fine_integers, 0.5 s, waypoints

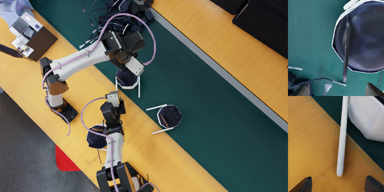R 228 85 50, 44 54 -72, 77 -63 0, 46. L 404 140 173, 10 -2 -99, -99 -11 -10, 47. Camera 277 -105 983, 7 10 -99, 68 -73 -2
22805,8522,5014,-23897,-11308,-9716,4593,40412,13998,17261,-22961,20683,-1404,4744

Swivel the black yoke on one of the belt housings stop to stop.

22996,9130,5343,-23789,-11111,-9937,4554,40128,13717,17169,-22869,20940,-1150,4636
